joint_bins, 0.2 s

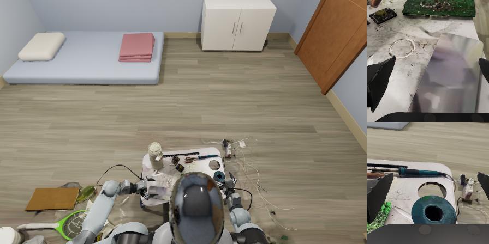R joints -98 71 30 128 13 -14 1, 419 -211 160, 95 15 -28, 17 -98 4, 92. L joints 70 -37 -23 -92 -23 -8 64, 359 204 56, 22 -84 -49, -97 -22 -5, 92. Camera -69 35 1277, 63 0 -78, 1 -100 0

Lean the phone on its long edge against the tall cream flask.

128 128 128 128 128 128 128 255 114 128 137 136 131 124 140 255
